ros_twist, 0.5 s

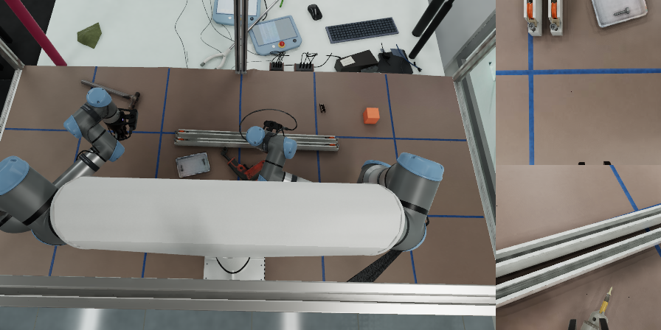R 470 -184 111, 20 -37 -91, -39 -88 27, 23. L 491 502 201, 0 0 -100, -100 1 0, 21. Camera -187 -30 1598, 36 -1 -93, 1 -100 2

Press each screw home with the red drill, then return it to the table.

right_twist: {linear: {x: -0.090, y: 0.089, z: -0.010}, angular: {x: 0.13, y: -0.39, z: -0.52}}
right_gripper: {position: 0.023}
left_twist: {linear: {x: 0.000, y: 0.000, z: 0.000}, angular: {x: 0.00, y: 0.00, z: 0.00}}
left_gripper: {position: 0.020}
